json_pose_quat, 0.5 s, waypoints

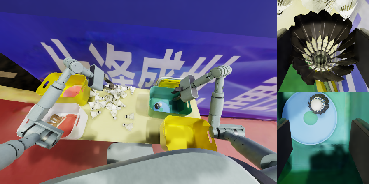R 454 -374 258, 17 24 -96, 95 -29 10, 51. L 630 93 239, 12 -46 -88, 98 -8 17, 54. Base. Head -11 58. Camera 170 -13 850, 51 -15 -85, -18 -98 6
{"right": {"position": [0.454, -0.374, 0.258], "rotation": [0.044, -0.791, -0.595, -0.140], "gripper": 0.051}, "left": {"position": [0.630, 0.093, 0.239], "rotation": [0.217, 0.726, 0.643, -0.111], "gripper": 0.054}, "base": [0.000, 0.000, 0.000], "head": [-0.193, 1.013]}

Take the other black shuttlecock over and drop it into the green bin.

{"right": {"gripper": 0.050}, "left": {"position": [0.602, 0.014, 0.325], "rotation": [0.232, 0.760, 0.601, -0.079]}, "head": [-0.192, 1.011]}
